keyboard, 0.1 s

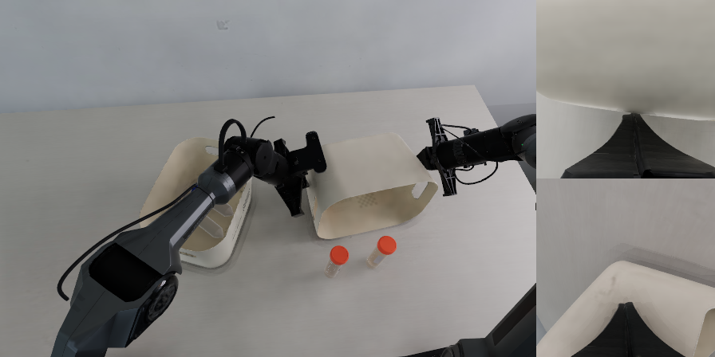R 326 636 429, -51 81 30, 17 43 -89, 0. L 75 636 374, 48 84 24, 20 16 -97, 0. Camera 733, 0 85 52, 100 0 0

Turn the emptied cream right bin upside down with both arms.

R> d1 L> w1
